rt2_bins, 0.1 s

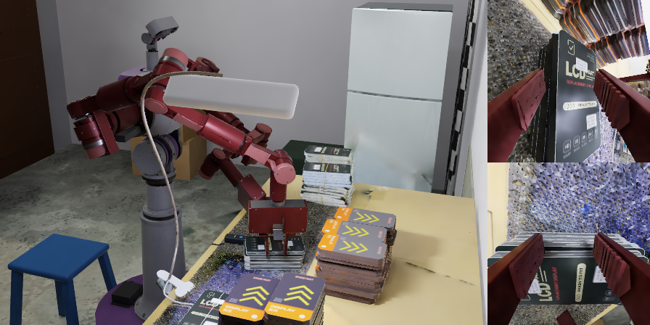R 548 -313 77, -4 11 -99, -92 -38 0, 44. L 506 -196 95, 75 -31 -58, 27 -66 70, 45. Camera 949 -1674 865, -32 88 -34, 94 35 0

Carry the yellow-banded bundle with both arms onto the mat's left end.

0 128 126 131 128 128 128 133 127 129 131 128 128 128 133
